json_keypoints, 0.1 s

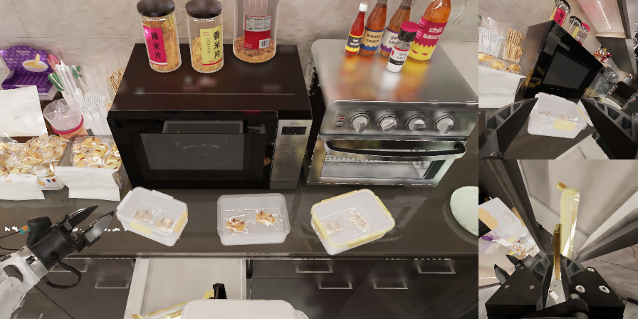R 253 113 24, 34 79 -51, -76 -8 -64, 5. L 436 339 155, 82 -57 -10, -47 -76 44, 74. Camera 0 3 854, 66 1 -75, 2 -100 1
{"right": {"points": [212.4, 18.1, 84.7, 262.4, 114.5, 32.0, 243.4, 112.4, 16.1]}, "left": {"points": [337.7, 407.0, 167.6, 413.4, 302.9, 175.9, 458.1, 374.8, 134.5]}}

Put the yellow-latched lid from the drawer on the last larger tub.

{"right": {"points": [204.7, -0.2, 99.9, 250.0, 104.1, 60.3, 235.8, 103.1, 46.3]}, "left": {"points": [337.6, 406.9, 167.5, 413.5, 303.2, 175.5, 457.8, 374.4, 134.4]}}
